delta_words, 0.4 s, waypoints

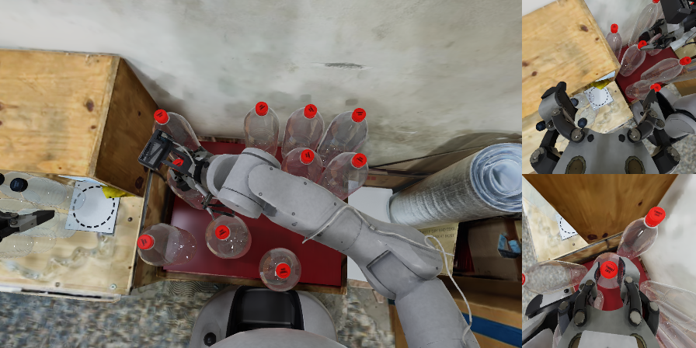R -185 651 202, -70 64 32, 42 0 91, 31. L -398 508 113, 42 64 64, 84 -1 -54, 121. Camera 974, 0 96 27, 100 0 0

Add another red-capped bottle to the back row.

R right 2 up 24 away 1 tipaway 0 close 14 L right 0
